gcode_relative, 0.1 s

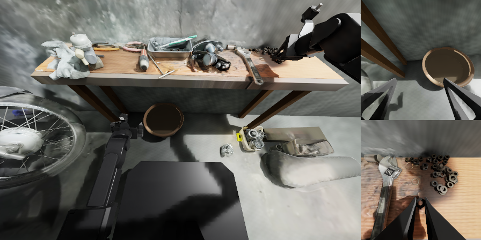R 664 -391 43, 67 0 -74, 0 -100 0, 18. L 477 280 -233, 86 11 -51, 2 -98 -17, 99. Base. Camera 218 21 267, 50 -2 -87, 0 -100 3

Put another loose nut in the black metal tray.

T1 G91 G1 X0.2 Y-1.1 Z3.7 A0.0 B-0.3 C-0.1 S3.0
T2 G91 G1 X0.0 Y0.0 Z0.0 A0.0 B0.0 C0.0 S98.8
